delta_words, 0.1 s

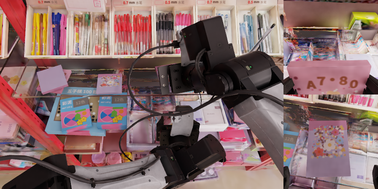R 108 395 340, -13 75 65, 98 -1 21, 97. L 108 531 281, 2 34 94, 100 -4 0, 74. Camera 712, 1 82 58, 100 -1 0

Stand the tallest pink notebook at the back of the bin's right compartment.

R open 1 L left 5 down 17 tipnear 1 tipleft 3 close 6
